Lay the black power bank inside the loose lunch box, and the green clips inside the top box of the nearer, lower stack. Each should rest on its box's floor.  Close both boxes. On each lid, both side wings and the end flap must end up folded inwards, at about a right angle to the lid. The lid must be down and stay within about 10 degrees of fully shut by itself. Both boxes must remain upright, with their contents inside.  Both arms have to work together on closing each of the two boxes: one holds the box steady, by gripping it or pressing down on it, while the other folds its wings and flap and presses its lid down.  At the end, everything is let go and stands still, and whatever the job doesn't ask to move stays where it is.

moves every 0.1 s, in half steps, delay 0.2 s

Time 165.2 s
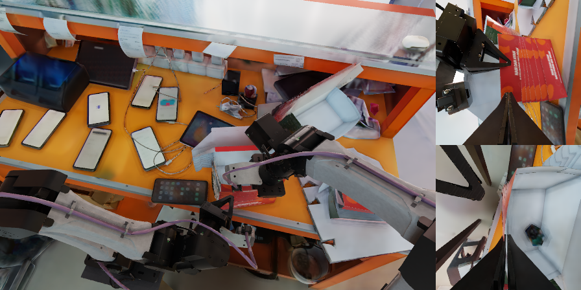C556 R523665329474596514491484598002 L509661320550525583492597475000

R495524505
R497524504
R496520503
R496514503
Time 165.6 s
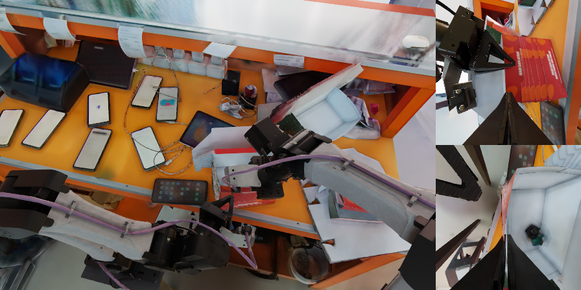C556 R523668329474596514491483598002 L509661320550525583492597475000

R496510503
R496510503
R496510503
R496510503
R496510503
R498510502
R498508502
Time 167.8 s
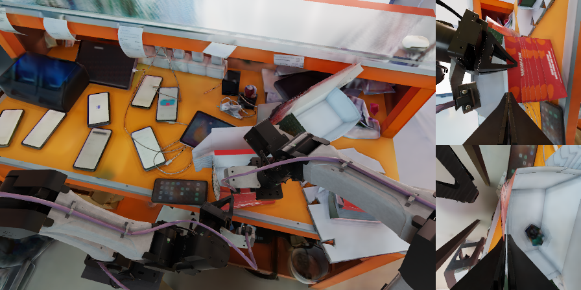C556 R523669329474595515492482598002 L510661319551526582491596475000

R500498486498508500500 L481492490500494500500
R500498482498510500500 L482496498500492500500
R501498476498512500500 L482498504502492500500
R501498476498512500500 L485500506502492500500
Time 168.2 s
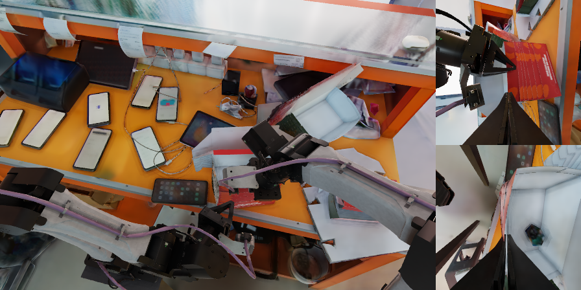C556 R522669329475595517495481598002 L509660316552526581492596474000

R503498477496510499500 L487498506502494502500
R505498479494506499500 L489498506
R508498481494504499500 L489496506
R508498481494502499500 L491496505
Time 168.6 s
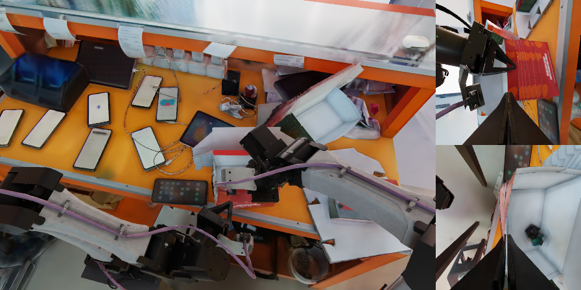C556 R521669329475595519499480598002 L508660316551527582491596474000

R508498481494502499500 L494496503
R508498481494502499500
R506498483
R506498485
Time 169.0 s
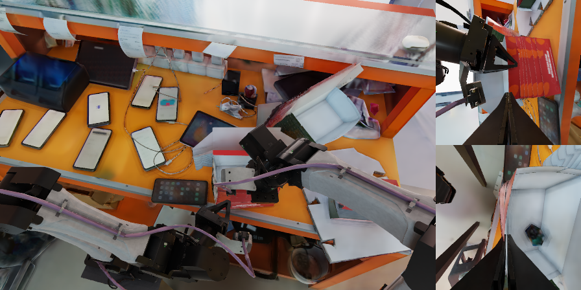C556 R521669328475595520499480598002 L507660317549526583492596474000

R506498487
R507498489
R505498491
R505498495
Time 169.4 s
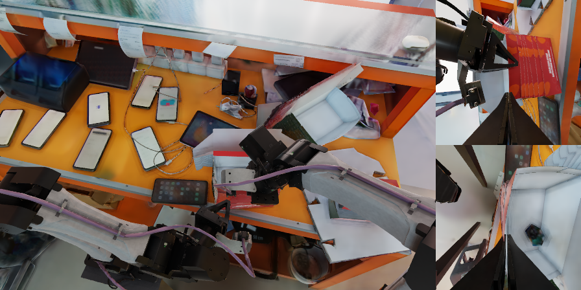C556 R521669327475595519500481598002 L507660317549526583492596475000

R504498497
hold
hold
hold
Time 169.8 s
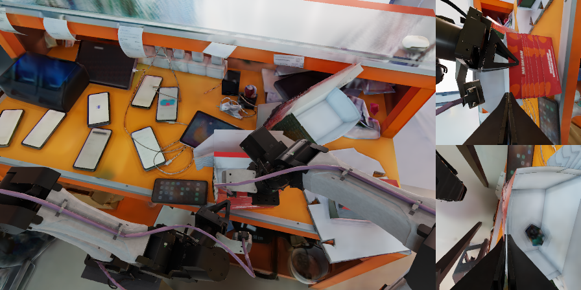C556 R522669326475595517500482598002 L507660316549526583492596475000

hold
hold
hold
R501498504502498500521
R501498504502498500521
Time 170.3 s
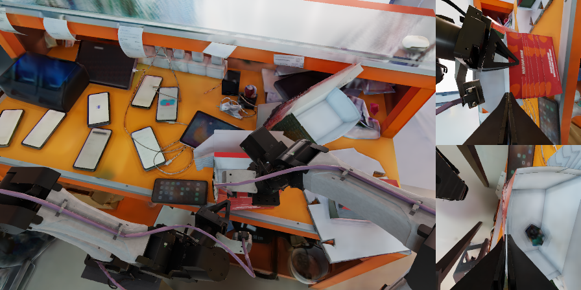C556 R522669326475595517500482598002 L507659316549526583492596475000

R503480504502500502514
R501460506506500503500
R503442506507500505500
R504428503509500505500
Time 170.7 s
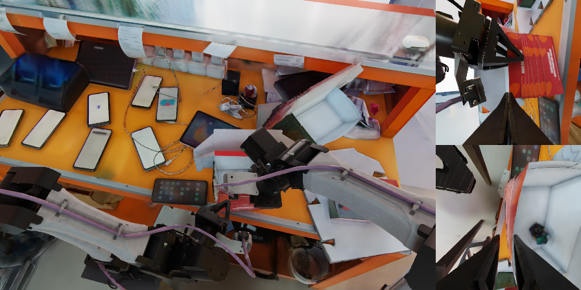C556 R524669324478597514499486599022 L507659316549526583492596475000

R488412520524498511491 L508488513
R476410531534498514491 L513476524
R474426536534498512495 L515476524
R469432542538500511494 L518482532
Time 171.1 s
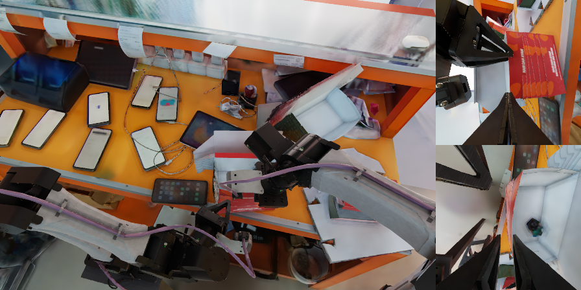C556 R525660323476596516498484599014 L508659317549526583491596475000

R470438544538500511494 L520492532
R468436549538500511500 L521498534
R472442546534502512500 L519502520
R474448546532502512500 L518508516500506500500
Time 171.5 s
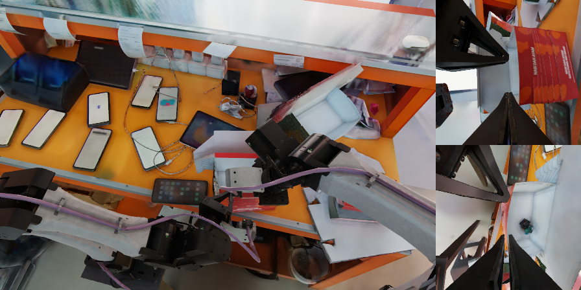C556 R523656323475594523496476597006 L509656323547525584493596475000

R475454542528502512500 L514510514500506500500
R475456540526502513500 L511510519
R477458537526502511500 L509512519
R477456537526502511500 L508514517
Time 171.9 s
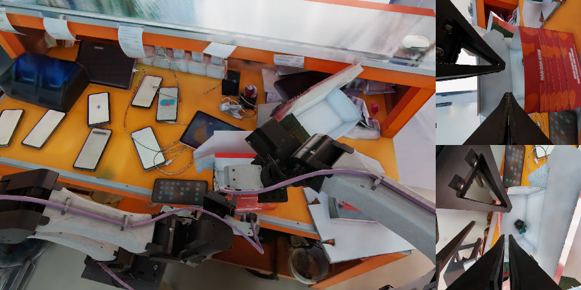C556 R522653325474593527496471596006 L512655326548525584494597475000

R476456535524502511500 L506518517
R476456535524502511500 L506516515499504504500
R476456535524504511500 L503516510
R476456535524504511500 L501516504
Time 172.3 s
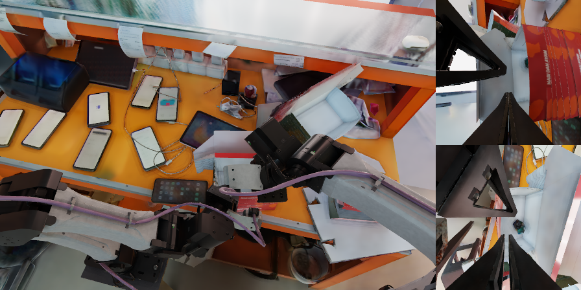C556 R522653325474592528496470595006 L513655329548525584494597475000

R476456535522504513500 L500512502
R477456537522504513500 L498512502
R477456537522504513500 L498512502
R480462533520502512500 L498512502
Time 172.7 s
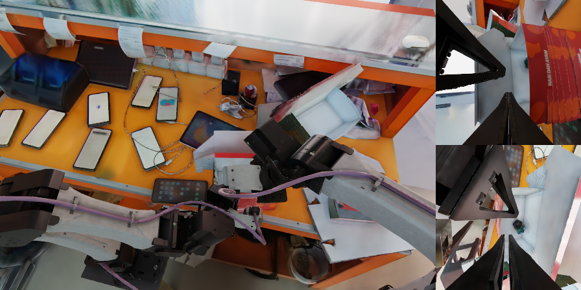C556 R522652325474592530496468595006 L513656329549525584493597475000

R485474522513502508500 L498512502
R492488513509502505500 L498510502
R495498507 L498508500
hold
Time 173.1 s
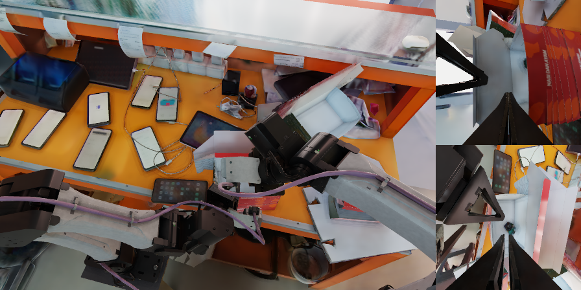C556 R519647329470588537499460592006 L513657329549526583493596474000

R502504498
R501506496
R503506496
R503506496
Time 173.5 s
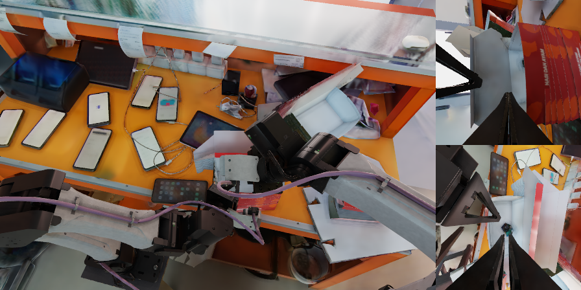C556 R519647330469587539499459591006 L513657329549526583492596474000

R503506496
R503506496
R503508496
R502506498
R502504498
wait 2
R499502506500500502500 L500510498
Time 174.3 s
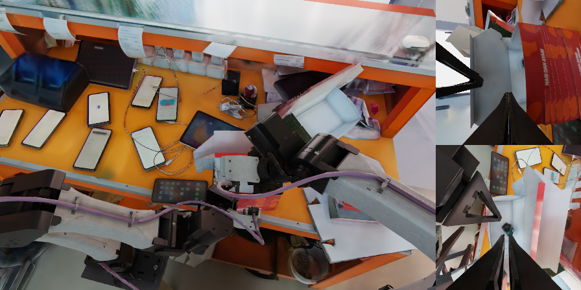C556 R519647330470587539499459591006 L513657329549526583492596474000

R497500510503500504500 L500520498
R496500515 L499524496
R494500517505502505500 L500518498
R490498519505502505495 L502508498499500494500
R491498521507502505495 L502506498501500492500
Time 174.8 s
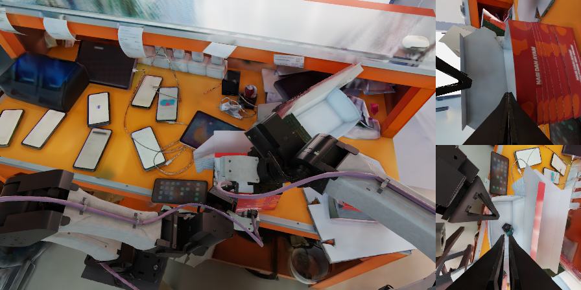C556 R519647330469587539500459591006 L513662329549528583489596474000

R491498523507502507500 L502510498499500494500
R491500525507504507500 L504512497
R495502523505502505500 L504506499
R496500519503502506500 L502506498
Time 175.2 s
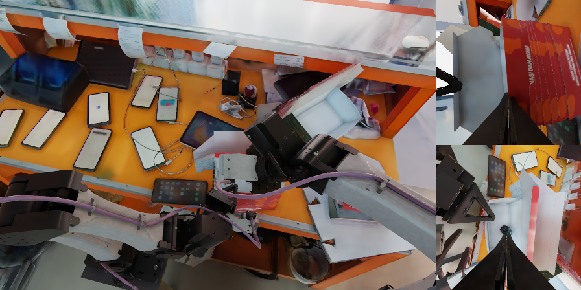C556 R517647331467585541501457590000 L513664329549527583491596474000

R498500516 L500506498
R498502514 L500508498
R500502512 L500508498
R500504512 L500508498
